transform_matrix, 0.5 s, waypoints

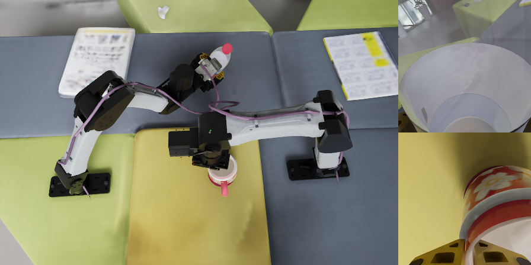R 13 -35 135, -1 -1 -100, -26 -97 1, 5. L 383 -78 103, 69 -70 -17, -71 -61 -36, 66. Camera -191 0 885, 38 -1 -93, -7 -100 -2
right matrix: 0.965 -0.261 -0.006 0.013 -0.261 -0.965 -0.008 -0.035 -0.003 0.009 -1.000 0.135; gripper: 0.005
left matrix: -0.148 -0.707 0.691 0.383 -0.374 -0.607 -0.701 -0.078 0.915 -0.363 -0.175 0.103; gripper: 0.066

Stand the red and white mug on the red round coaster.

right matrix: 0.964 -0.265 0.000 0.013 -0.265 -0.964 -0.015 -0.037 0.004 0.014 -1.000 0.136; gripper: 0.000
left matrix: -0.147 -0.707 0.692 0.383 -0.375 -0.608 -0.700 -0.079 0.915 -0.362 -0.176 0.102; gripper: 0.055
